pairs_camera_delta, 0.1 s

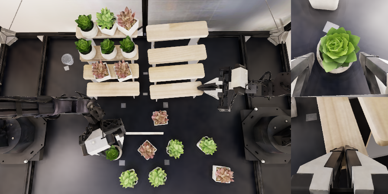R 205 -32 667, -86 -1 50, 13 -97 21, 0. L -120 191 647, 29 78 55, -91 40 -10, 57. Camera 713, 0 -21 -98

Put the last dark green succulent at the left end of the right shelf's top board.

R: position x=+2 y=+3 z=+4 rotation rx=-0.5 ry=+1.2 rz=-0.4 | L: position x=+4 y=+8 z=+13 rotation rx=+0.0 ry=-0.2 rz=-0.1 grip=+1
